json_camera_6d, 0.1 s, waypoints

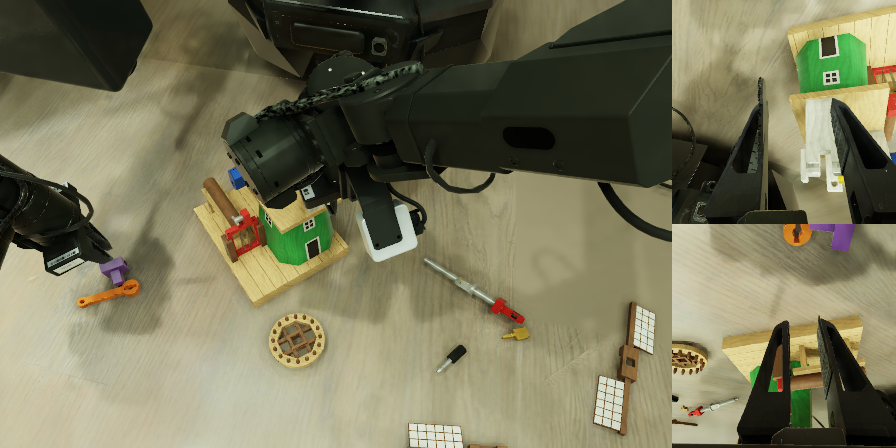R -299 33 614, 20 42 89, -40 -79 46, 18. L 15 -26 542, 5 39 92, -93 35 -10, 36. Camera 642, 0 -58 -82
{"right": {"position": [-0.299, 0.033, 0.614], "rotation": [-0.894, 0.448, -0.012, -0.402, -0.791, 0.461], "gripper": 0.018}, "left": {"position": [0.015, -0.026, 0.542], "rotation": [0.363, 0.850, -0.382, -0.931, 0.351, -0.103], "gripper": 0.036}}

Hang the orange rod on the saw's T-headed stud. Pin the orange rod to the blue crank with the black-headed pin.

{"right": {"position": [-0.307, 0.038, 0.618], "rotation": [-0.915, 0.392, -0.091, -0.387, -0.796, 0.465], "gripper": 0.017}, "left": {"position": [0.025, -0.016, 0.545], "rotation": [0.472, 0.803, -0.364, -0.881, 0.443, -0.166], "gripper": 0.036}}
